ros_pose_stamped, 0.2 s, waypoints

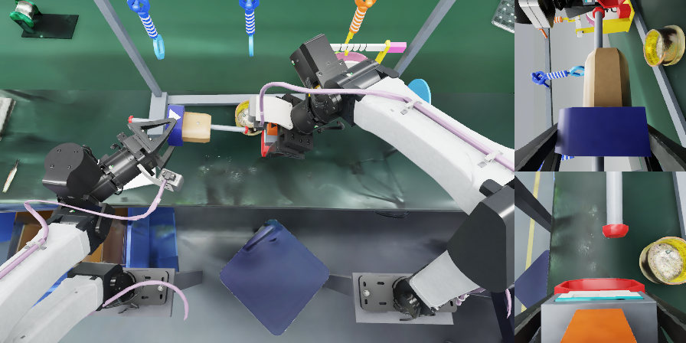R 307 -13 148, -4 58 -81, 100 1 -5, 65. L 301 185 190, 71 -69 -14, -2 18 -98, 60. Camera 55 3 715, 30 2 -95, 2 -100 -2
right_pose: {position: {x: 0.3069, y: -0.0134, z: 0.1482}, orientation: {x: -0.676, y: -0.670, z: -0.200, w: 0.233}}
right_gripper: {position: 0.0649}
left_pose: {position: {x: 0.3009, y: 0.1846, z: 0.1905}, orientation: {x: -0.254, y: 0.709, z: -0.590, w: 0.291}}
left_gripper: {position: 0.0600}

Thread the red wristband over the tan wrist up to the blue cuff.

right_pose: {position: {x: 0.3150, y: -0.0085, z: 0.1598}, orientation: {x: -0.672, y: -0.669, z: -0.222, w: 0.228}}
right_gripper: {position: 0.0246}
left_pose: {position: {x: 0.3008, y: 0.1845, z: 0.1902}, orientation: {x: -0.253, y: 0.709, z: -0.590, w: 0.291}}
left_gripper: {position: 0.0197}
